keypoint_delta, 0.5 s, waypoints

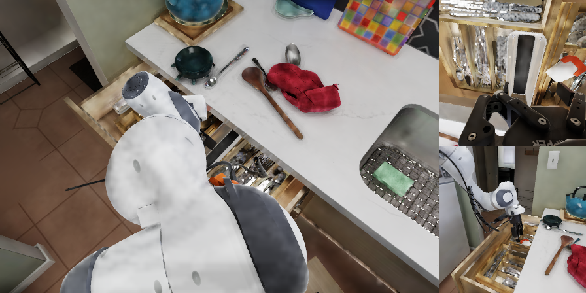R -66 773 458, 33 93 17, -75 15 64, 85. Camera 952, -1 87 49, 100 2 0

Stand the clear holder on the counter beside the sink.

R501502500499500501500500501
